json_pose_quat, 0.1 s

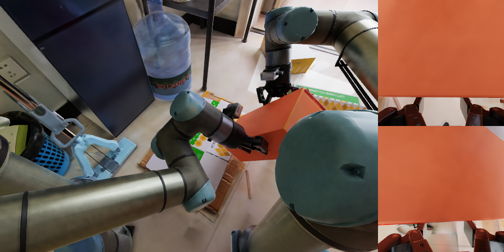R 451 -285 251, -55 -18 -82, 46 75 -48, 57. L 299 -192 249, -3 -74 -67, -38 -62 69, 56. Camera 65 -7 761, 53 7 -85, 6 -100 -4
{"right": {"position": [0.451, -0.285, 0.251], "rotation": [0.244, -0.306, -0.902, 0.181], "gripper": 0.057}, "left": {"position": [0.299, -0.192, 0.249], "rotation": [0.398, 0.897, -0.182, 0.065], "gripper": 0.056}}

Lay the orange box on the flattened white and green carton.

{"right": {"position": [0.455, -0.278, 0.250], "rotation": [0.241, -0.336, -0.901, 0.131], "gripper": 0.056}, "left": {"position": [0.314, -0.176, 0.249], "rotation": [0.367, 0.900, -0.225, 0.066]}}
